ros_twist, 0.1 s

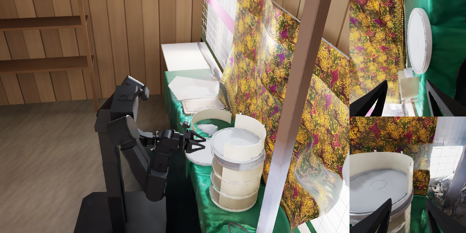R 487 -259 421, 98 -16 -7, -16 -99 0, 49. L 330 162 91, 98 4 -21, -21 -1 -98, 59. Base. Camera 338 -1465 1397, 1 83 -56, 100 -2 0

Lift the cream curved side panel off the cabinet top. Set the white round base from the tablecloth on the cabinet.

right_twist: {linear: {x: 0.054, y: 0.012, z: 0.007}, angular: {x: 0.04, y: -0.07, z: -0.23}}
right_gripper: {position: 0.029}
left_twist: {linear: {x: 0.065, y: 0.009, z: -0.108}, angular: {x: 0.05, y: -0.27, z: -0.03}}
left_gripper: {position: 0.039}
cmd_vel: {linear: {x: 0.000, y: 0.000}, angular: {z: 0.00}}
